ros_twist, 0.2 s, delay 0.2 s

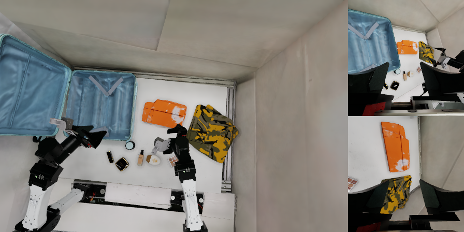R 385 -203 230, 62 43 -66, 77 -14 63, 95. L 360 162 370, 79 -44 -42, -22 -85 47, 95. Camera 321 -192 1170, 16 1 -99, 9 -100 1

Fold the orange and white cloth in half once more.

right_twist: {linear: {x: 0.000, y: -0.001, z: 0.002}, angular: {x: 0.00, y: 0.00, z: 0.00}}
right_gripper: {position: 0.095}
left_twist: {linear: {x: 0.000, y: 0.000, z: 0.000}, angular: {x: 0.00, y: 0.00, z: 0.00}}
left_gripper: {position: 0.095}
